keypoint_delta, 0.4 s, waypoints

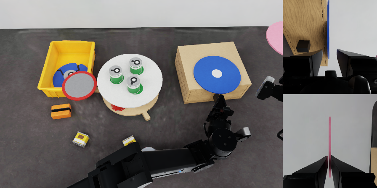R 387 426 361, 25 1 97, 0 100 -1, 4. L 253 629 354, 24 0 97, 0 -100 0, 26. Camera 734, -1 86 51, 100 1 0

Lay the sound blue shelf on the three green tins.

R500500500500505500500496500 L501505500503505500502496500
